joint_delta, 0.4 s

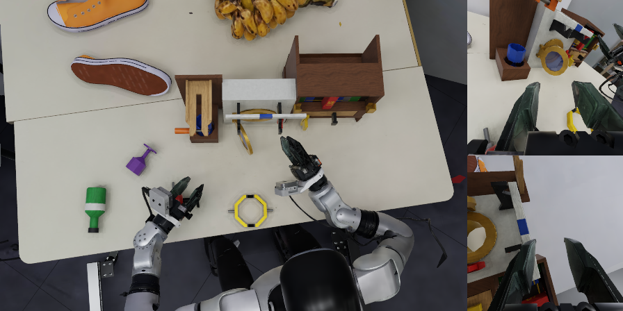R joints -26 -41 47 -33 -52 34 -12, 323 -46 211, 84 43 33, -26 -21 94, 35. L joints 7 84 -13 -8 -92 -5 -40, 284 183 130, 66 -73 -16, -63 -66 42, 41. Camera 140 118 1106, 19 -4 -98, -21 -98 0

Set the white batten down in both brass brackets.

R397662648550240743785501 L500500500500500500500501
